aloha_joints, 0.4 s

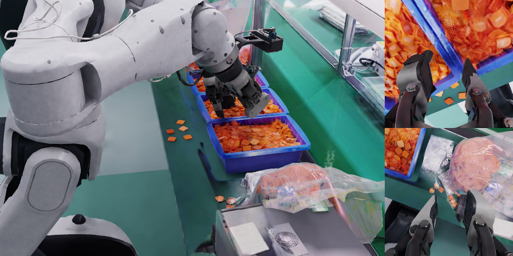R joints -15 3 27 -135 1 22 57, 380 -283 300, 54 21 -82, 36 -93 0, 36. L joints 30 -59 -15 -104 33 39 -72, 393 55 107, 27 -15 -95, -48 -88 0, 36. Camera 107 -1176 787, 14 85 -51, 99 -16 0
[0.531, -1.036, -0.266, -1.816, 0.580, 0.673, -1.256, 0.30, -0.270, 0.044, 0.473, -2.348, 0.019, 0.382, 0.999, 0.30]

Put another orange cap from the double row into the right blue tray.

[0.615, -0.841, -0.261, -2.046, 0.591, 0.728, -1.223, 0.31, -0.270, 0.044, 0.473, -2.348, 0.019, 0.382, 0.999, 0.31]
